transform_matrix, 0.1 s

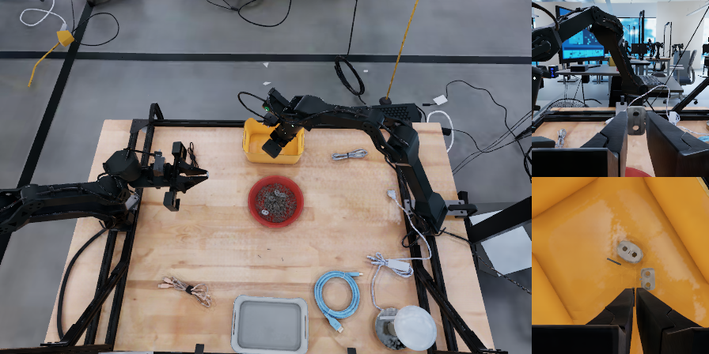R 273 -17 57, 18 30 -94, 85 -53 0, 1. L 58 177 235, -1 -99 13, -100 1 1, 8. Camera -311 7 1015, 43 1 -91, 2 -100 0
right matrix: 0.495 0.851 0.178 0.273 0.798 -0.526 0.295 -0.017 0.344 -0.004 -0.939 0.057; gripper: 0.001
left matrix: 0.006 -1.000 -0.005 0.058 0.128 0.006 -0.992 0.177 0.992 0.005 0.128 0.235; gripper: 0.008

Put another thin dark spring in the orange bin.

right matrix: 0.495 0.851 0.176 0.273 0.798 -0.525 0.297 -0.017 0.345 -0.006 -0.939 0.060; gripper: 0.000
left matrix: 0.006 -1.000 -0.004 0.058 0.128 0.005 -0.992 0.177 0.992 0.005 0.128 0.235; gripper: 0.000
